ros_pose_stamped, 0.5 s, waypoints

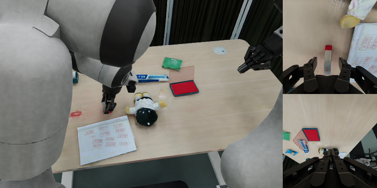R 460 -398 192, -10 70 -71, -99 -14 0, 2. L 431 161 45, -5 34 -94, -98 -21 -3, 51. Camera -138 40 740, 67 -4 -74, -7 -100 -1
right_pose: {position: {x: 0.4604, y: -0.3982, z: 0.1917}, orientation: {x: -0.697, y: 0.606, z: 0.290, w: 0.251}}
right_gripper: {position: 0.0016}
left_pose: {position: {x: 0.4310, y: 0.1606, z: 0.0452}, orientation: {x: -0.768, y: 0.617, z: 0.126, w: 0.118}}
left_gripper: {position: 0.0512}

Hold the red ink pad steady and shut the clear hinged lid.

right_pose: {position: {x: 0.4605, y: -0.3983, z: 0.1916}, orientation: {x: -0.697, y: 0.606, z: 0.290, w: 0.251}}
right_gripper: {position: 0.0003}
left_pose: {position: {x: 0.4368, y: 0.1494, z: 0.1087}, orientation: {x: -0.766, y: 0.625, z: 0.118, w: 0.096}}
